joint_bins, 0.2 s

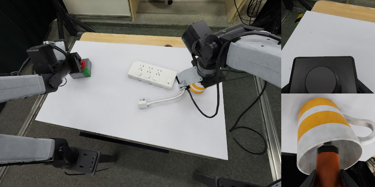R joints 33 109 86 -56 24 -86, 366 -150 105, 36 -25 -90, 85 48 21, 24. L joints 16 88 34 22 -1 0, 391 423 91, 81 24 -54, 29 -96 0, 52. Camera 53 1 551, 41 16 -90, 18 -98 -9

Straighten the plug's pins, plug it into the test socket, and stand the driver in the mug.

128 128 128 128 128 128 0 128 131 129 130 128 128 27
